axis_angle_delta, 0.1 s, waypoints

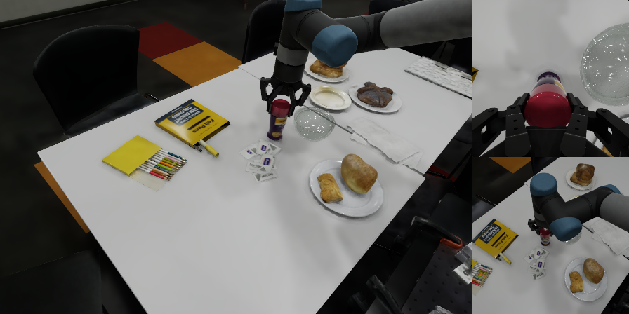R 726 -16 101, 0 0 -100, -71 -71 0, 46. Camera 253 530 608, 54 -46 -71, -59 -81 7

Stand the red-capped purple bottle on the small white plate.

position: 0.0 0.0 4.1; rotation: 0.39 0.46 0.80 0.1; gripper: 3.8
